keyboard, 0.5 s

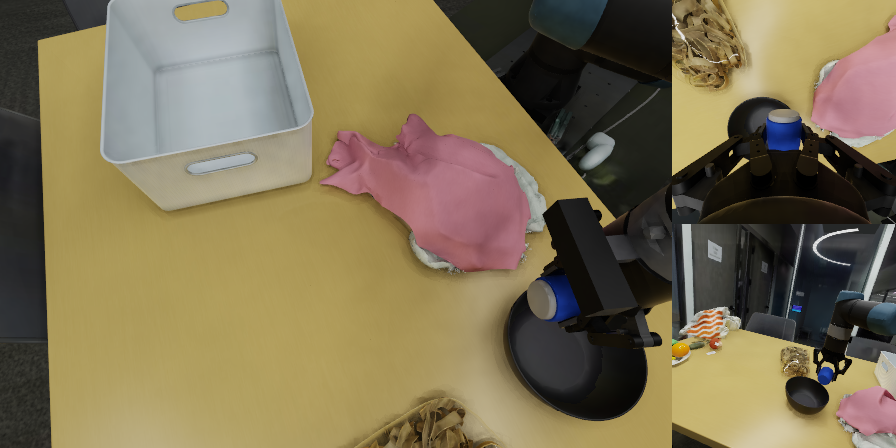R 261 412 113, 0 100 0, -9 0 100, 48. Camera 552, 0 89 45, 100 0 0

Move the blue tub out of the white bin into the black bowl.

> d26 f14 s26 q5 x40
